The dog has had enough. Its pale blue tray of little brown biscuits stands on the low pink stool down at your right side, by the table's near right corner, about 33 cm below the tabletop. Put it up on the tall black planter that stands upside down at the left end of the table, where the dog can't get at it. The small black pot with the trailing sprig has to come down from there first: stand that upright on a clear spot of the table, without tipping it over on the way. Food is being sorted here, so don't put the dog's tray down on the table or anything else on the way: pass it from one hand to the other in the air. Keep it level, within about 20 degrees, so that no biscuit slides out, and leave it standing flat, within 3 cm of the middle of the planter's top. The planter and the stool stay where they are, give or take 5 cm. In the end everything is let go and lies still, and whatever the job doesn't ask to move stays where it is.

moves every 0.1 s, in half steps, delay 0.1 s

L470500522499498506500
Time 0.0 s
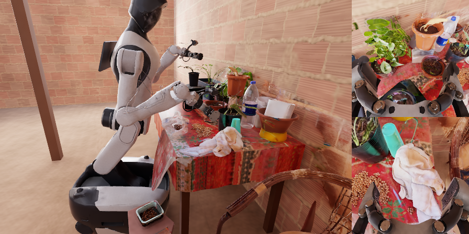C521 R562602505580559508513497401121e440595489 L562531681591523465465496407120e450568683

L442500543500498512500
L414496571499496518500e438462533
L397496585499494522500e428452535
L394508590500492522500
L400514583499494520500
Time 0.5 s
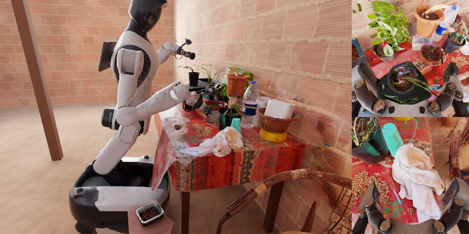C521 R562602505580559508513497401121e440595489 L544530694587535465467490406120e441563686

L428546559498496510500e438494494
L453580539e437518474
L475622514497500495500
L489636502498502489500
L495640491495504491500e465550440
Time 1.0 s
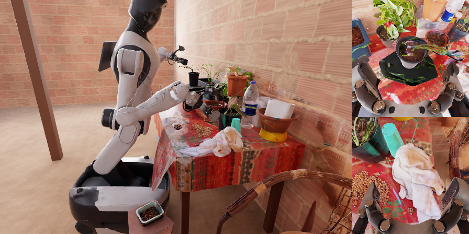C521 R562602505580559508513497401121e440595489 L530549705586538467468490406120e428566681

L497628491496504489500e470536449
L495602495497502495500
L497568495496500497500
L502526498
L498512498e483488505
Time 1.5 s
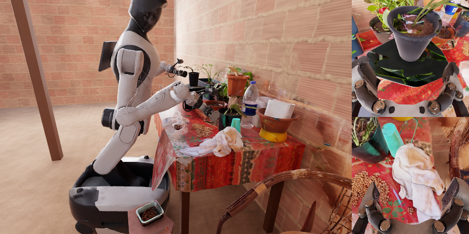C521 R562602505580559508513497401121e440595489 L530573703589530465466490406120e423575671

L498506500
hold
hold
hold
hold
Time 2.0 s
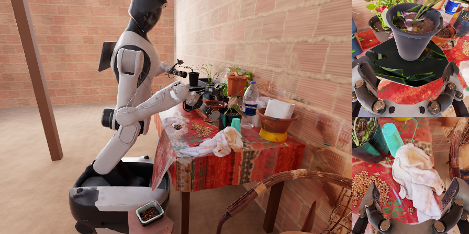C521 R562602505580559508513497401121e440595489 L529574703588531464466490407120e420570674

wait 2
L511504496499504492500
L522510491501510484500
L529530480501516482500e458370584
L537542471500520476500e501384581
L550542463500520476500e533430562
L559540459501520478500e555466547
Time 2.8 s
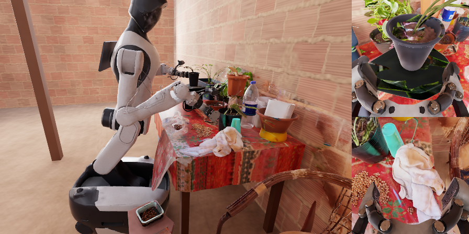C521 R562602505580559508513497401121e440595489 L536574702590517459459496409120e415557683

L562532457500514486500e555482535
L558518465
L540506476
L525500486e518474517
L511498496e508474515
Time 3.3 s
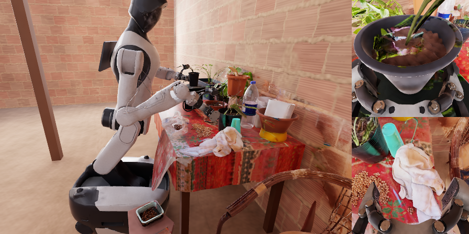C521 R562602505580559508513497401121e440595489 L549579694588510453453500412120e425552690

L501504496
hold
hold
hold
hold
L500500500500500500460
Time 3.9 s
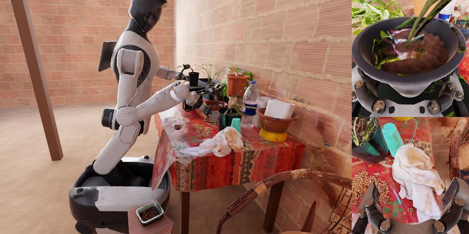C521 R562602505580559508513497401121e440595489 L550579693588510453452500412120e426549692

L500500500500500500460
L500500500500500500462
L500500500500500500471e501482508
L500500500500500500471e501482508
L500500500500500500471
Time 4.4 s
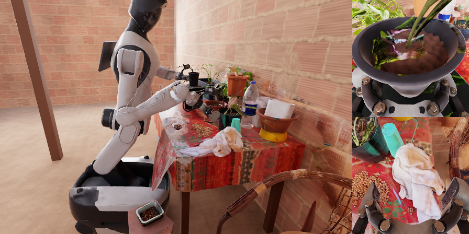C521 R562602505580559508513497401121e440595489 L550579693588510453453500412100e426548692

L500482500
L500464500
L502456500
L504456499e498462514
L505472497e502466512
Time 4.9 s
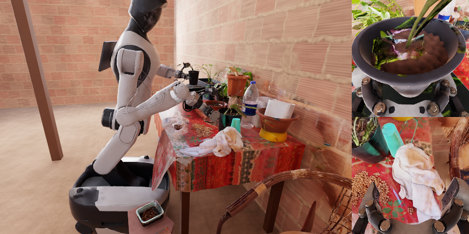C521 R562602505580559508513497401121e440595489 L549575694588511453453500412100e425545693

L503484496
L502490498
L504486499
L504486499
L504486499
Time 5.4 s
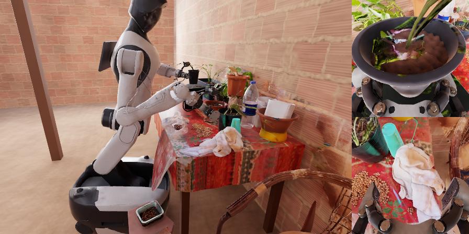C521 R562602505580559508513497401121e440595489 L549574694587511453453500412100e425542694

L504490499
L502494498
hold
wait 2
L480500473
L458500447
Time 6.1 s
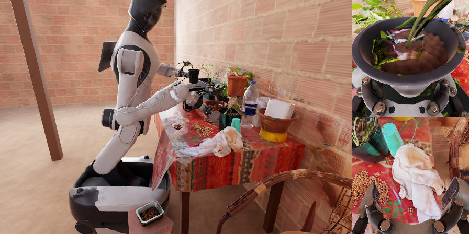C521 R562602505580559508513497401121e440595489 L549572693588510453453500412100e423542693

L430504416
L418502402
L412502391e402494440
L414500391e407486435
L412502391
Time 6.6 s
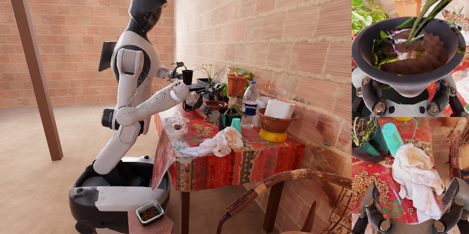C521 R562602505580559508513497401121e440595489 L532572671588510453453501412100e403543682

L414502391
L421514400
L428526407
L449566437
L468596458e493542456
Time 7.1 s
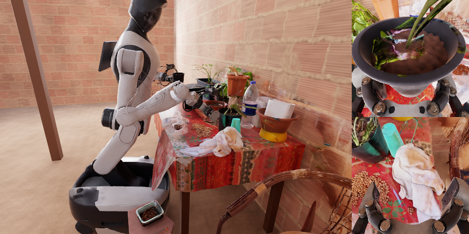C521 R562602505580559508513497401121e440595489 L511578645587510452452502412100e386542663

L483624479e510564473
L492628485
L497630491
L499628494
L501620496
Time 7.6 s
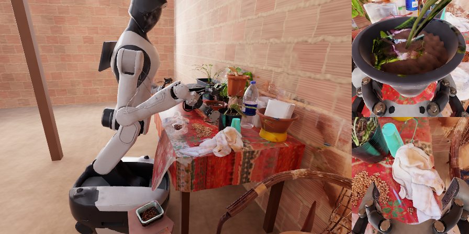C521 R562602505580559508513497401121e440595489 L509607642588510453453501412100e390554659

L501612494
L501584494
L501562494
L503534494
L501522494
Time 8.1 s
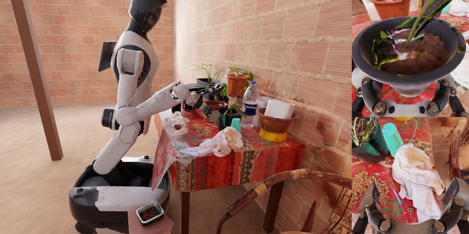C521 R562602505580559508513497401121e440595489 L509629643588510453453500412100e398566659

L499508494
L499506492
L499502492
L499502494
L499502494
L499502494
L499502494
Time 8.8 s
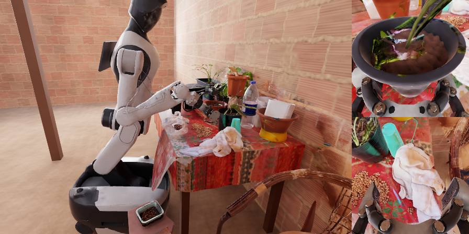C521 R562602505580559508513497401121e440595489 L509629642588510453453500412100e399567659

L499502496
hold
hold
hold
hold
L500500500500500500521
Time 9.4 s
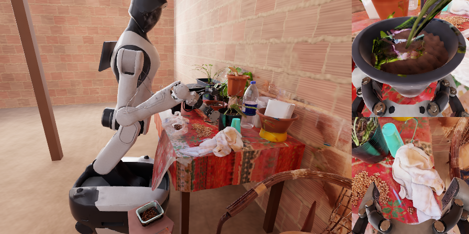C521 R562602505580559508513497401121e440595489 L509630642588510453453500412100e399567659

L500500500500500500521
L473498514500500500518
L447498530
L422502544
L411502549
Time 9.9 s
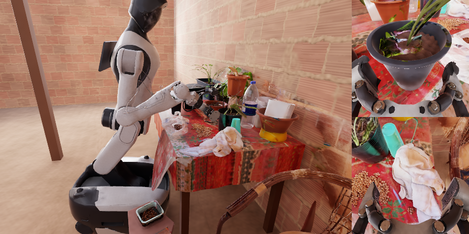C521 R562602505580559508513497401121e440595489 L501627646588508453453500412120e396563660

L427506539503500507500
L449508526503500507500
L474504512
L487506506
L493506503
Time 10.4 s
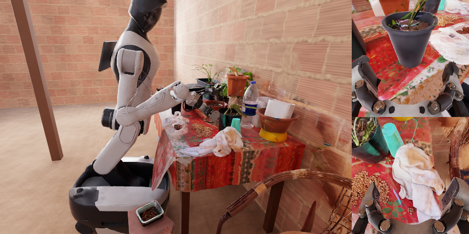C521 R562602505580559508513497401121e440595489 L491627652588510453453500412120e393557662

L496506501
L496506501
L496504501
L498504502
hold
hold
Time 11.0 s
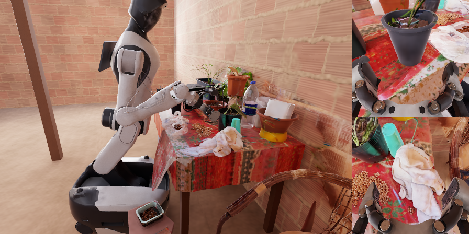C521 R562602505580559508513497401121e439595489 L490627652588511453453500412120e393557662

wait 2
R467506480497514495489
R433512461491528492489
R393526446489538492478
R376530440487544490484
R364536438487548492475
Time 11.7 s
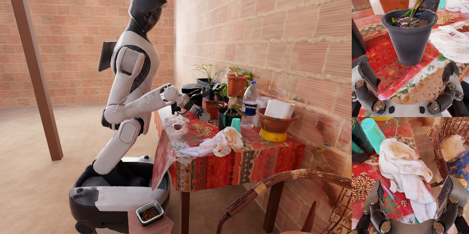C521 R545604492584551480484488402098e418589495 L491627652588511453453500412120e393557662

R362536439489548492483
R366542438497540495479
R369548434505534497487
R372554425518524501487
R375562423530512505493
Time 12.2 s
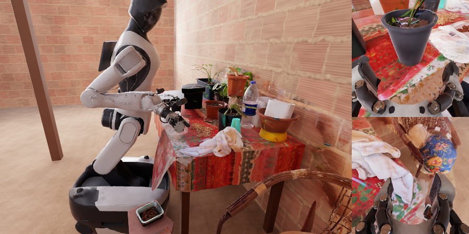C521 R516612478577545455454491412070e390570505 L491627652588511453453500412120e393557662

R378556414532508503492
R376558411534508503495
R375560409534508503493
R377558409534506503495
R378558412534506503492
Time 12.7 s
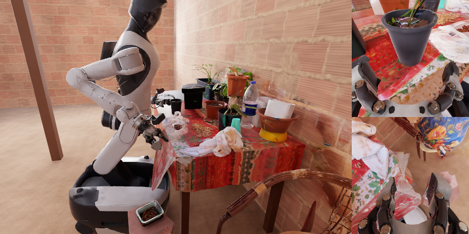C521 R488627460575558469449522417059e378549505 L491627652588511453453500412120e393557662

R378558412534506505494
R392574426531508509493e506512475
R405586438526510512500e512532476
R437608466517516519495
R456630487508518528500
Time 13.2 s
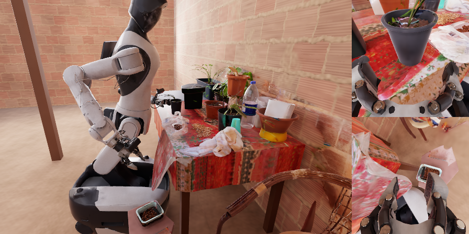C521 R461646443569570482441539430050e379549499 L491627652588511453453500412120e393557662

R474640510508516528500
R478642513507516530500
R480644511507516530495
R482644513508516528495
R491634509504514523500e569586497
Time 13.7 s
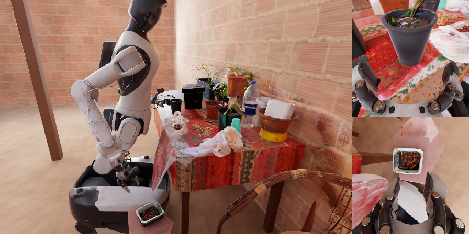C521 R451681443543587477422524443045e388566495 L491627652588511453453500412120e393557662

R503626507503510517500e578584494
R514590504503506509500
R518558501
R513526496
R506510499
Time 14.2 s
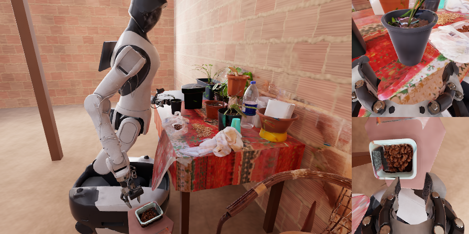C521 R451705444532592477416516448043e402581493 L491627652588511453453500412120e393557662

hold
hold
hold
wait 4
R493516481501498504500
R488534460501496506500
